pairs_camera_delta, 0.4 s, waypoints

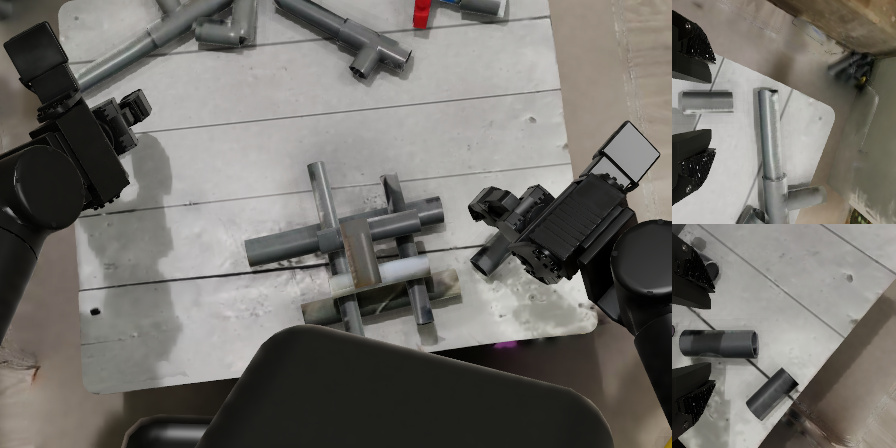R 195 16 1270, -12 6 99, 71 71 4, 49. L -270 -119 1282, -12 -23 97, 89 -46 0, 42. Camera 1308, 0 -18 -98

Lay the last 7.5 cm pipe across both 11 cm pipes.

R: position x=-1 y=+10 z=+33 rotation rx=-0.5 ry=+0.3 rz=+0.2 grip=+1 | L: rotation rx=-0.1 ry=+0.0 rz=+0.0 grip=+1
